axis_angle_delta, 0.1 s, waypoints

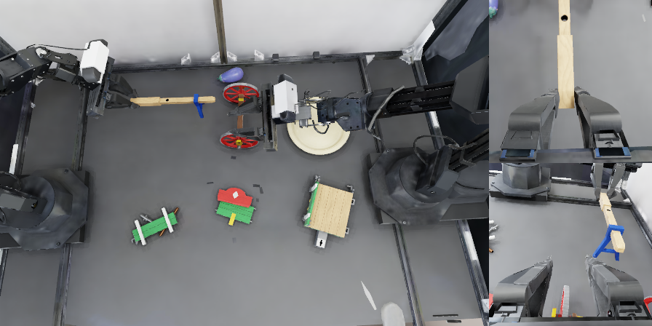R 144 -19 172, 7 96 -25, 99 -4 14, 35. L 235 222 133, -8 -69 -72, -99 11 0, 16. Camera -162 -30 810, 31 -1 -95, -6 -100 -1

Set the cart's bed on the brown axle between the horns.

right position: -5.2 -2.7 -1.0; rotation: -0.80 -0.55 0.24 5.5; gripper: 3.6
left position: -0.1 0.0 0.0; rotation: -0.08 0.12 0.99 0.5; gripper: 0.0
